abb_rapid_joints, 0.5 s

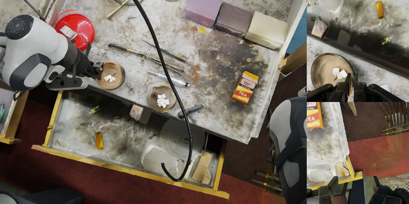R joints -7 11 -6 -123 1 125 -5, 514 -415 151, -13 2 -99, -14 -99 0, 66. L joints 47 33 -49 -135 22 161 144, 530 189 45, 9 -30 -95, -31 90 -31, 9. Camera 314 -98 968, 21 8 -97, 35 -94 0
T_ROB_R: MoveAbsJ [-6.7,11.3,-5.6,-122.6,0.6,125.3,-4.8], vmax, fine, tool0;
T_ROB_R: g_MoveTo 65.8;
T_ROB_L: MoveAbsJ [47.5,33.1,-49.5,-134.7,22.0,161.3,144.1], vmax, fine, tool0;
T_ROB_L: g_MoveTo 9.1;

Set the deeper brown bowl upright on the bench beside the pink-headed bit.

T_ROB_R: g_MoveTo 65.6;
T_ROB_L: MoveAbsJ [44.2,34.3,-45.9,-133.4,23.4,163.2,142.4], vmax, fine, tool0;
T_ROB_L: g_MoveTo 0.0;
